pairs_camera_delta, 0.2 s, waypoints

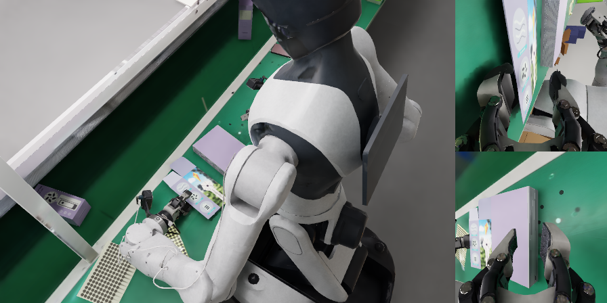R 68 -129 1330, -77 24 59, 56 -17 81, 31. L -143 164 1218, 50 -45 74, 25 -74 -62, 42. Camera 1148, 0 -56 -83

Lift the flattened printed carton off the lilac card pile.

R: position x=+0 y=+0 z=+0 rotation rx=-0.1 ry=+0.0 rz=+0.0 grip=-1 | L: position x=-8 y=+6 z=-6 grip=+10
